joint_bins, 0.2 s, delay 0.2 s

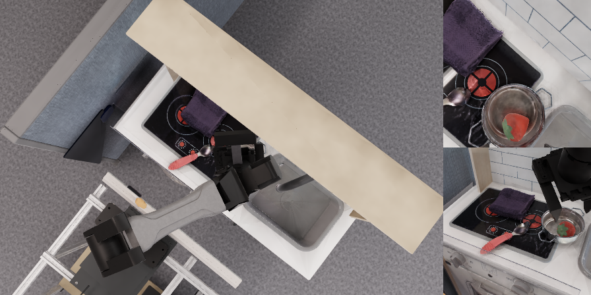R joints -27 94 67 -47 -22 -66, 311 -130 84, 41 21 -89, 65 -75 12, 65. Camera 255 -117 1251, 6 5 -100, 61 -80 -1

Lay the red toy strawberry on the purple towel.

130 132 123 134 129 129 182
